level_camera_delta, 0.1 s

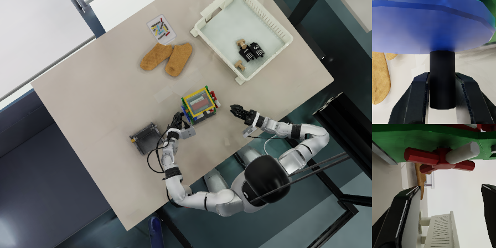R 195 1385 238, -92 2 39, -1 -100 3, 39. L -34 1419 224, 21 47 86, 24 83 -51, 16. Camera 1474, 0 99 13, 100 0 0

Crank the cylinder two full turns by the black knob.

R500500500500500500501 L505502490500500500495
